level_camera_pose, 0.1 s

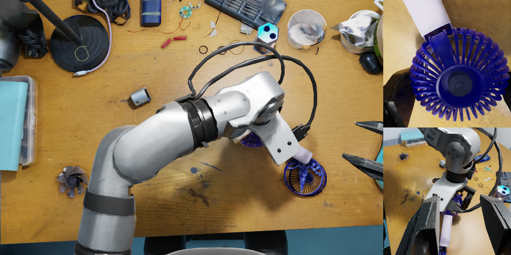R 187 470 38, -85 38 36, 38 -3 92, 39. L 76 666 85, 6 99 -12, -82 -2 -57, 75. Camera 714, -6 99 12, 100 6 0
R547618259415538536538497592039 L519667271506599488418498443075

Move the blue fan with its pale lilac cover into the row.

R547618259415538536538497592038 L519666269503599486408498461065
